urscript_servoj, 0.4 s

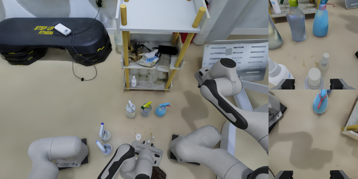R joints -50 -51 -40 -155 -32 108 -56, 311 -478 334, 0 -1 -100, 94 34 0, 46. L joints 82 -58 -111 -142 -31 160 -24, 25 -126 133, 65 -22 -73, -33 -94 -1, 45. Camera -85 -22 1148, 45 -3 -89, -4 -100 1
servoj([-0.8656, -0.8977, -0.7013, -2.7025, -0.5632, 1.8837, -0.9785]) # right
rq_move(106) # right
servoj([1.4397, -1.0138, -1.9370, -2.4817, -0.5345, 2.7917, -0.4154]) # left
rq_move(109) # left

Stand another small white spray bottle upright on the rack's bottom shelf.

rq_move(107) # right
servoj([1.5434, -1.0268, -2.0201, -2.4575, -0.5561, 2.8762, -0.4010]) # left
rq_move(147) # left
